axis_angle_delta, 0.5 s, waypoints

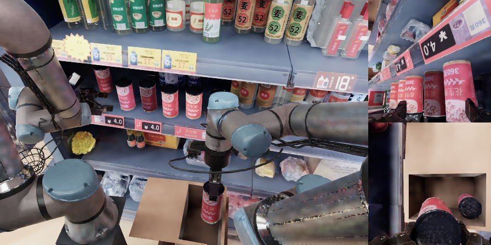R 102 -65 -304, -24 0 -97, 97 -9 -24, 65. L 406 341 -208, 46 -82 -34, 87 49 0, 88. Camera -328 -6 373, 74 6 -67, 8 -100 0

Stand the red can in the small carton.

right position: 0.0 0.0 0.0; gripper: 2.4
left position: 3.1 3.2 -0.7; rotation: -0.02 0.05 1.00 4.6
